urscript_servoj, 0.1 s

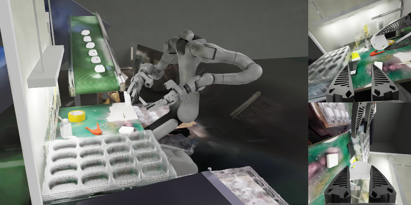R joints -81 -43 -36 -145 -58 -6 46, 442 113 482, 59 72 -36, 16 33 93, 85. L joints 163 30 -17 -168 -15 26 21, 359 259 451, 93 0 -38, -11 -95 -28, 84. Camera 883 1744 1064, -33 -88 -34, -94 35 0
servoj([-1.4201, -0.7470, -0.6268, -2.5384, -1.0177, -0.1055, 0.7947]) # right
rq_move(75) # right
servoj([2.8413, 0.5195, -0.2996, -2.9295, -0.2607, 0.4510, 0.3602]) # left
rq_move(76) # left

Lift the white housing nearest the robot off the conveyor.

servoj([-1.4004, -0.7462, -0.6458, -2.5394, -1.0378, -0.1049, 0.8002]) # right
rq_move(83) # right
rq_move(77) # left
